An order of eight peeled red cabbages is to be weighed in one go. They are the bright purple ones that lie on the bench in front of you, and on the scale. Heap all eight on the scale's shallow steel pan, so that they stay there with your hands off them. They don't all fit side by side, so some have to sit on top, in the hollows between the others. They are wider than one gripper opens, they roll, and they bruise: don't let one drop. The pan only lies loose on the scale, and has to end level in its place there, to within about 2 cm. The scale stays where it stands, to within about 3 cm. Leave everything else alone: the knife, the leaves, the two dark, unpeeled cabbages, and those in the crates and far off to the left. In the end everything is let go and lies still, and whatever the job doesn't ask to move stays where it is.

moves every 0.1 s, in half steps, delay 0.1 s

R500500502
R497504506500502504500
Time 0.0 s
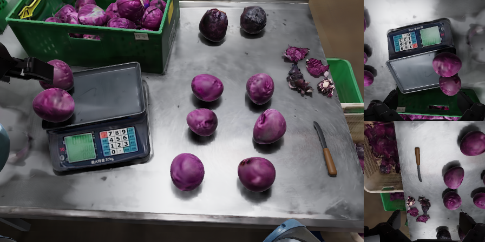C556 R600610343503588548400500506087 L416607353503588547400500506088

R496508514499506508500
R494512521501510512500
R491516529500512516500
R486520537500514520500
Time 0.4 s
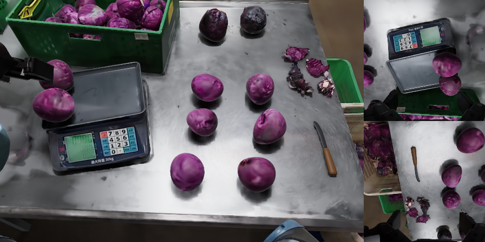C556 R599612346500588548401494511087 L416607353503588547400500506088

R483526542497518524500
R478530548497520526500
R474534551495522530500
R470540555492524533500
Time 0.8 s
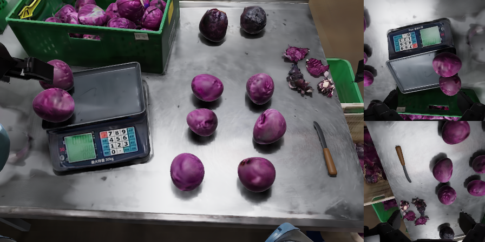C556 R595617354491588546405479523087 L416607353503588547400500506088

R463544558490526535500
R457548560490528535500
R451552561486530535500
R445558560484532536500
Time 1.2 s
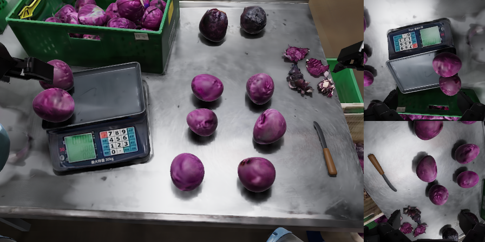C556 R588626365480588543417461541087 L416607353503588547400500506088

R439562559480532536500
R433564557480532536500
R428568552476532535500
R422570549474532535500
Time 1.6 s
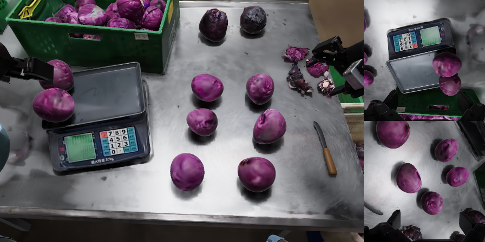C556 R576637375468587537438451562087 L416607353503588547400500506088

R418574545472532533500
R415574541470532531500
R414574534469532529500
R410576528467532528500
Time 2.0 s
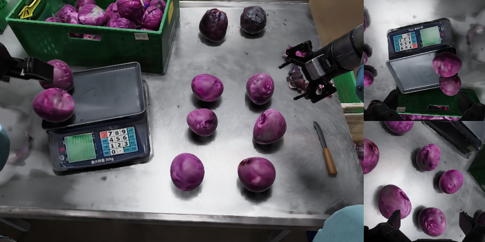C556 R561650383457586528463455581087 L416607353503588547400500506088

R411574522467530524500
R412574516465530522500
R414570510465528520500
R419568507468526518500
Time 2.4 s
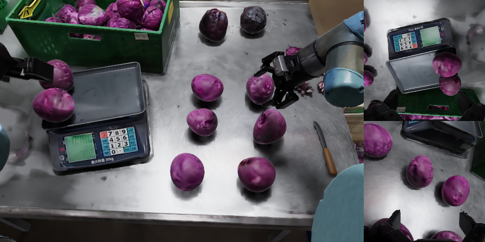C556 R545664386449584519486470594087 L416607353503588547400500506088

R423562501470522515500
R428560498470520513500
R434554494473520511500
R444546496477518509500
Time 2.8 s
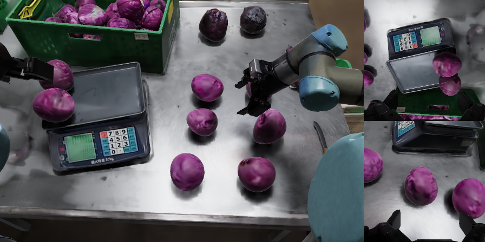C556 R532675386444582511501488599087 L416607353503588547400500506088

R452540495481514506500
R462534496483510504500
R470526495488508503500
R482514498492504503500
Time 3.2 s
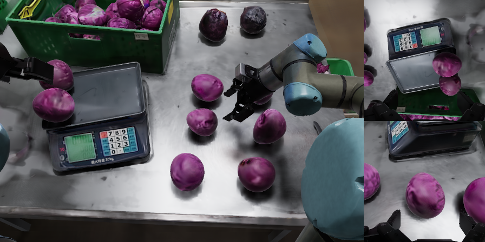C556 R524681385442581506509499600087 L416607353503588547400500506088

R492506499
hold
hold
hold
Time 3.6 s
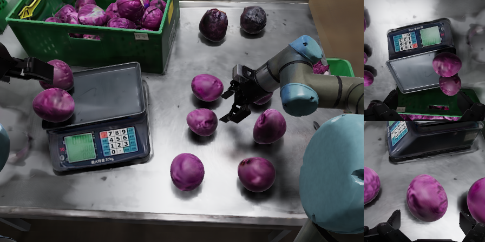C556 R523682385442581505509500600087 L416607353503588547400500506088

hold
L502502502
L507504507498496498500
L516510516497492494500
L528516523495486489500
L537520532494482485500
L544526537492478485500
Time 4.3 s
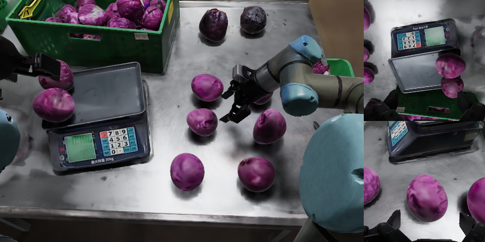C556 R523682385441581505509500600087 L421610356504589545400505499088

L551532544490474483500
L561536547488472481500
L567542550486468478500
L573548551484464478500
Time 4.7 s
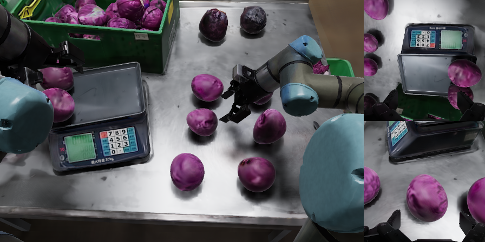C556 R523682385441581505509500600087 L431616365508591540403517480088

L579556551482460478500
L583560550482458478500
L587566548480458478500
L589572546480456480500
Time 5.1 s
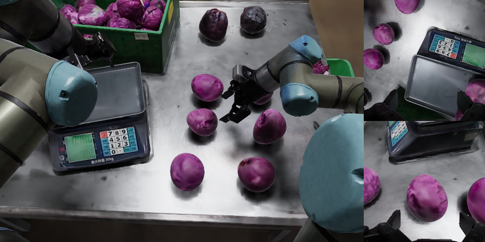C556 R523682385441581505509500600087 L446627374511594532415526454088

L592576543478454481500
L592580539478454483500
L591582533478454483500
L589586528478454485500
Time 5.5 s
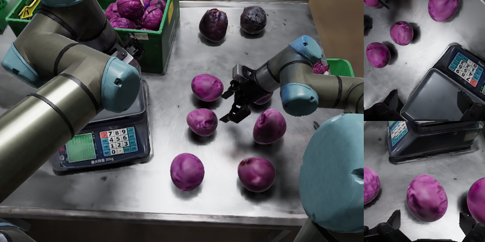C556 R523682385441581505509500600087 L462642381514597522435526428088

L588588522477452487500
L586588520477454489500
L581586513479456492500
L575584511479458492500
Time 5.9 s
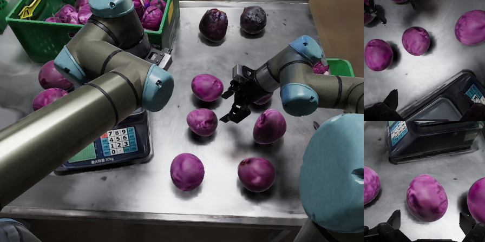C556 R523682385441581505509500600087 L478658385516598512461518410088

L570580504481460494500
L564576503482462496500
L559570499484466498500
L548562499484470498500
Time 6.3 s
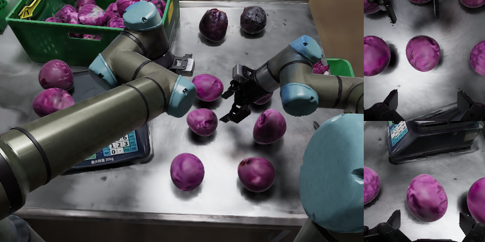C556 R523682385441581505509500600087 L490672385517598505485508401088

L541552497486476498500
L532542498490480499500
L525532497494486499500
L514520498496490500500
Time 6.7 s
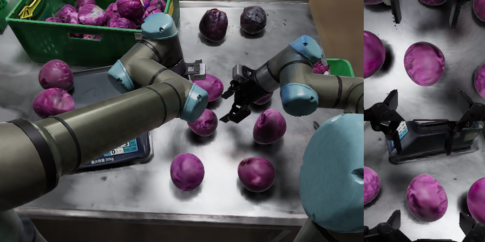C556 R523682385441581505509500600087 L496680385518598501499501400088

L506510497
L502504498
hold
hold
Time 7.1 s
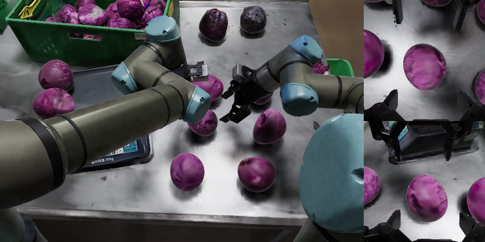C556 R523682385441581505509500600087 L497681384518598500501500400088

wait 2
R499510506500490498482 L498508498500490500487
R496518514500480496482 L497516494500478500487
R496524516501474494483 L495520493500470500487
R496526514500478496500 L495520493500474500500
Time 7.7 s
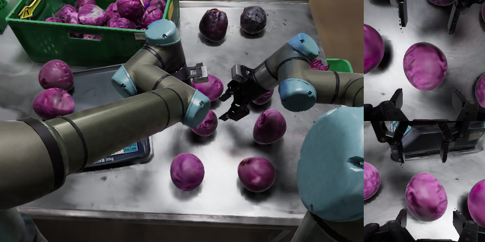C556 R523684387443582500500500600069 L496684383517598502511500401075

R497530510500482496500 L494520495500480500500
R497524508500488498500 L496518496500486500500
R498524502500494498500 L498522500500492500500
R500528500 L500528500
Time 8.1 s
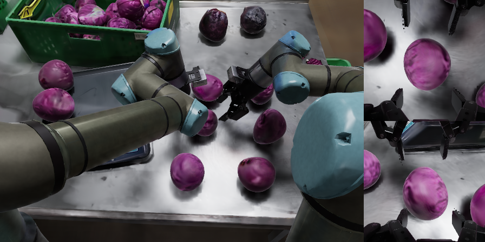C556 R523688388444583495491500600069 L496687383517598503522500402075

R500534500 L500534500
R500536500 L498534500
R500534498 L498532500
R500534498 L498532500
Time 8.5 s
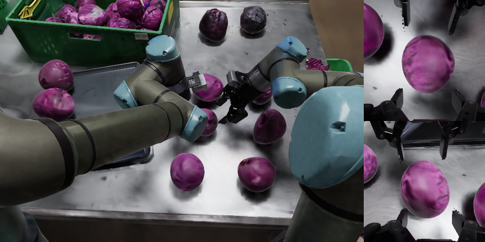C556 R523694388444583495491500600069 L496693383517598503522500402075

R500534498 L498532500
R500532498 L500532500
R500532498 L500532500
R500532498 L500532500
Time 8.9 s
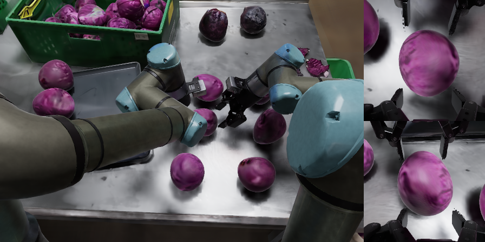C556 R523700388444583495491500600069 L496699383517598503522500402075

R500536500 L498534500
R500536498 L498532500
R500524498 L498522500
R489512495 L510512503
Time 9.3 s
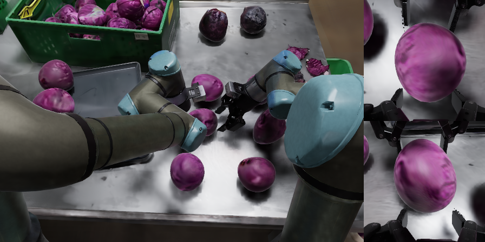C556 R523706388444583495491500600069 L496704383517598503522500402075

R480506496 L518506504
R481506494 L520504504
R484504496 L516502504
R485502494 L513500506
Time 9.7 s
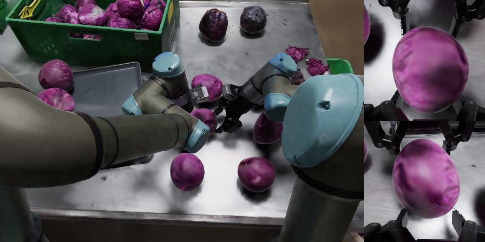C556 R520707388444583495491500600069 L498705383517598503522499402075

R486502496 L514498504
R491500495 L510496503
R492498497 L508494499
R492496497 L506494501
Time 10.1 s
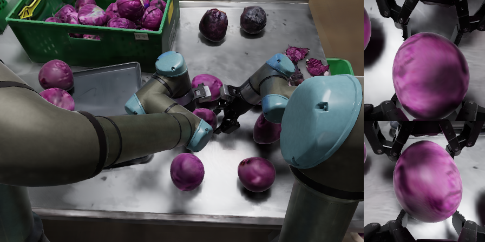C556 R519707387445583495491500600070 L500705384517598503522500402075

R492484497 L504482500
R492472499 L504470500
R490462499 L502460500
R490462501 L502462502
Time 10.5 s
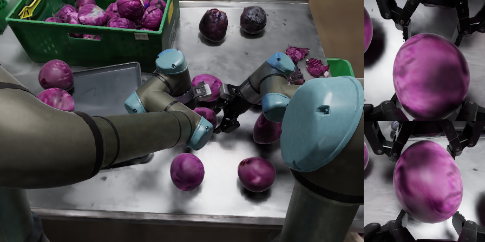C556 R518704387445583495491500600070 L499702384517599503522499402075

R490468501 L500468502
R488474501 L498474502
R490484501 L500484500
R492490501 L502490500
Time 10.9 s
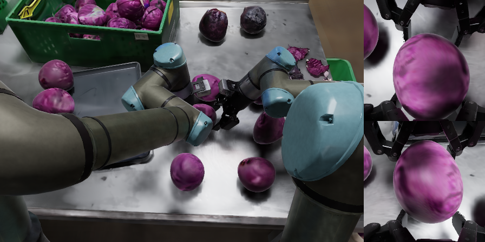C556 R517700387445583495491500600070 L498698384517599503522500402075

R494494501 L506496501
R494494499 L506496501
R494494499 L506496501
R494494499 L506496501
R494494501 L506496501
R494494501 L506496501
R494494499 L506496501
R494494499 L506496501
R494494499 L504496500
R494494499 L504496500
R494494499 L506496501
R486488500 L496488502
R476480501 L488482501
R470476501 L484476502
R470476501 L482476500
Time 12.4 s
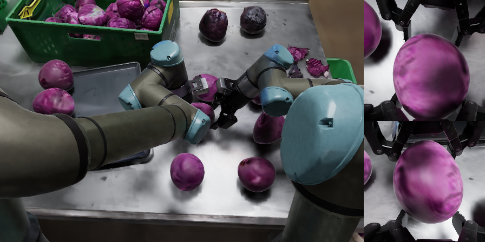C556 R515698387445583495491500600070 L496696384517599503522500402075

R468474500 L482476500
R466472500 L480474500
R468472500 L480476500
R468472500 L480474500
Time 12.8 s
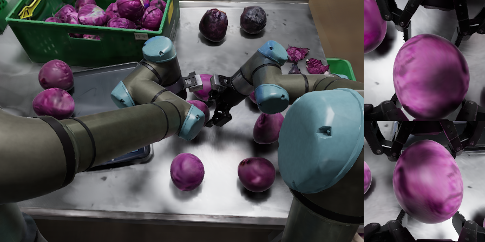C556 R510695387445583495491500600070 L492692384517599503522500402075

R468472500 L480474500
R466472500 L478474499
R468474500 L480476500
R468474500 L480478500
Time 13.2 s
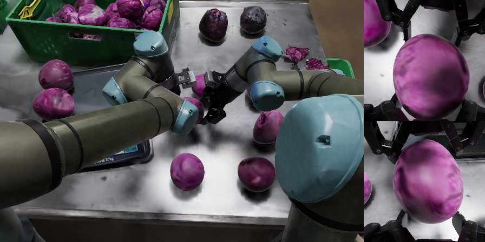C556 R505691387445583495491500600070 L487688384517599503522500402075

R470472501 L482478500
R468470500 L480476500
R468470500 L478476499
R466470500 L478474499
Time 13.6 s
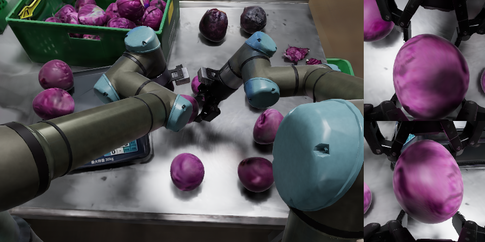C556 R501687387445583495491501600070 L482685384517599503522500402075

R468470500 L478476499
R468472500 L480476500
R470472501 L482476500
R468472500 L480476500
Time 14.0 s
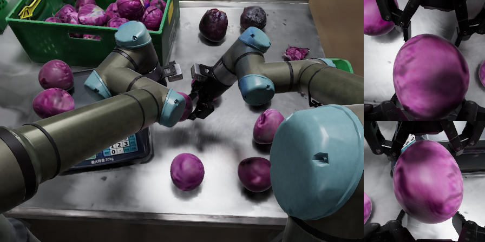C556 R496684387445583495491501600070 L478681384517599503522500402075

R468470500 L480474500
R468470500 L480476500
R468470500 L480474502
R468472500 L480476502
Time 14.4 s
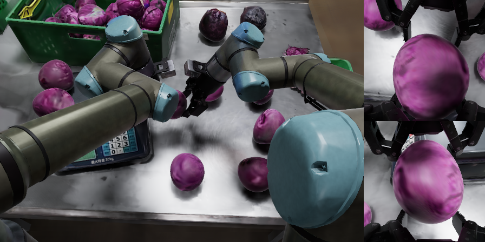C556 R492680387445583495491501600070 L473678384517599503522500402075

R468470500 L478474499
R468470500 L480476500
R470472501 L480476500
R470474501 L480478500
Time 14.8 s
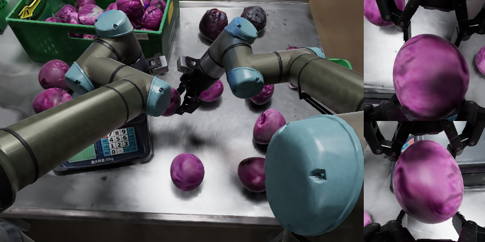C556 R487676388445583495491501600070 L469674384517599504522500402075

R468474500 L480478500
R466474500 L478478499
R466474500 L478478499
R466476500 L478478499
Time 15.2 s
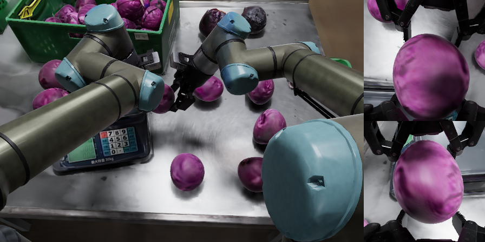C556 R482673388445583495491500600070 L464671384517599504522500402075

R466476500 L478478499
R466480500 L478482499
R464484500 L476486499
R462486500 L474488499
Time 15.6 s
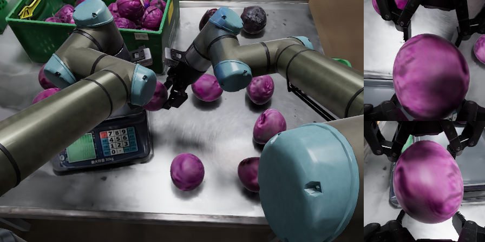C556 R477670388445583495491500600070 L459668385517599504522500402075

R460486499 L472488499
R462486500 L474488501
R464486500 L476490501
R464488500 L476490501
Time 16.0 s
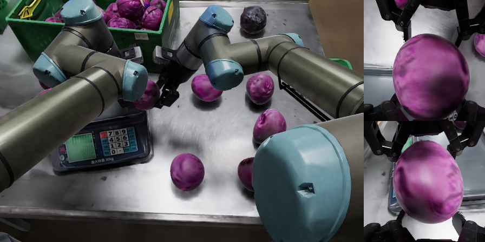C556 R471668388445583495491500600070 L452666385517599503522500402075

R460490499 L472492499
R460492499 L472492501
R460492499 L472492499
R462492500 L474492499
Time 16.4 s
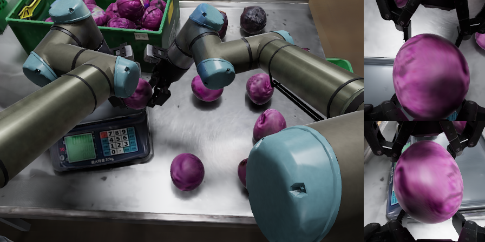C556 R466668388445583495491500600070 L447666385517599503522500402075

R460490499 L472492501
R462492500 L474492501
R462492500 L474492501
R462492500 L474492499
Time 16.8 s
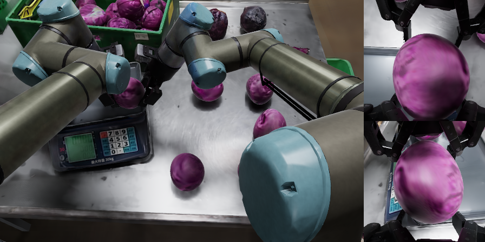C556 R460667388445583495491500600070 L441665385517599503522500402075

R462492500 L474492499
R462490500 L474492501
R462490500 L474492501
R460490499 L474492501
